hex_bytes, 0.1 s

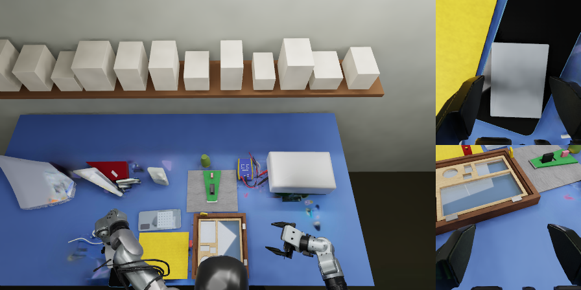R 177 1001 170, -81 50 29, 34 1 94, 74. L -348 1075 124, 12 93 -34, -95 1 -31, 65. Camera 1095, -1 89 46, 100 1 0

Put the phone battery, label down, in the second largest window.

8008008008008008001498077FF7F8800800800414
